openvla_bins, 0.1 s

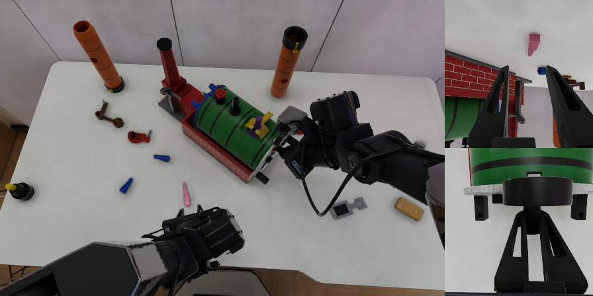R 143 10 640, -41 2 91, 66 -68 31, 15. L -73 146 667, -10 -24 96, -97 23 -4, 36. Camera 729, 0 -39 -92

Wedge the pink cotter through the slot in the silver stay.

128 128 128 128 128 128 0 127 128 129 126 127 128 97
